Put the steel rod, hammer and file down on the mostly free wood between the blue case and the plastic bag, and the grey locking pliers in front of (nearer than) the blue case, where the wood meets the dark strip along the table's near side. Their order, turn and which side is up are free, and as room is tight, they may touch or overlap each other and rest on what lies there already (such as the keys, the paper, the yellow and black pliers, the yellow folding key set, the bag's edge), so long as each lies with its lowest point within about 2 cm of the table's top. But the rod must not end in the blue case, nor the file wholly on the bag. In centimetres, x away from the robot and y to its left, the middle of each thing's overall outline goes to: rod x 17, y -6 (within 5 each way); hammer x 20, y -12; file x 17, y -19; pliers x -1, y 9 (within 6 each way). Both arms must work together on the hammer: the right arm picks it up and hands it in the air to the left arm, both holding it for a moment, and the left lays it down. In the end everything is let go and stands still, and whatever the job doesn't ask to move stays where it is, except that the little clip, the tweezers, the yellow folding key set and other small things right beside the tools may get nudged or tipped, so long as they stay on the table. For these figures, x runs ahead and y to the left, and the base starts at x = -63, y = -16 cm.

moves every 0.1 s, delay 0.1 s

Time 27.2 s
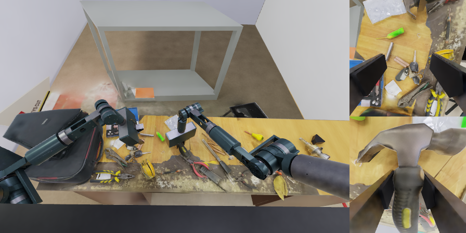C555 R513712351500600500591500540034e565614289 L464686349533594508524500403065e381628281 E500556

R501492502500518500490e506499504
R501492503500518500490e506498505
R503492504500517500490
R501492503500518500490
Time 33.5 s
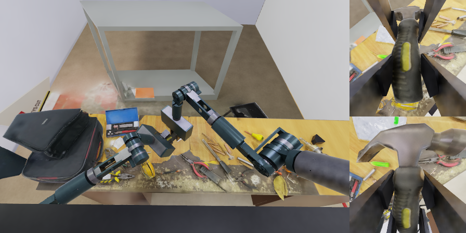C555 R506683349500600500570500428034e569614291 L497679340539584538570500429034e405640259 E500556

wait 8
R500500500500499501521
R500500500500499501521
R500500500500501500512
hold
hold
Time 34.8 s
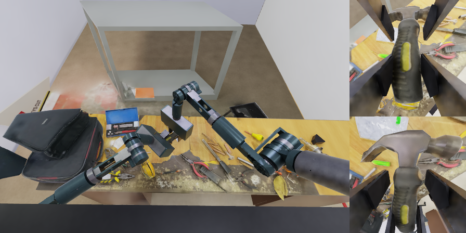C555 R506683349499600500571500430054e569614291 L497680340538584538570501429034e405640259 E500556

hold
R500489500
R500477500
R509470500501495500487
R519467499501490500487
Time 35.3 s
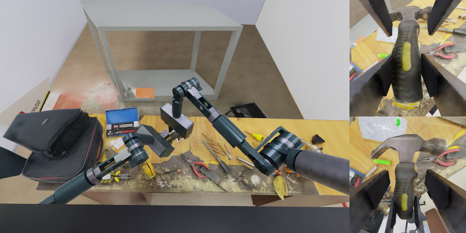C555 R507674348499600499573500432046e572613292 L496680340538584538570501429034e405640259 E500556

R528472498501485500500e533501511
R533477497501482500500e538501511
R536480499501483499500
R532480498500484500500
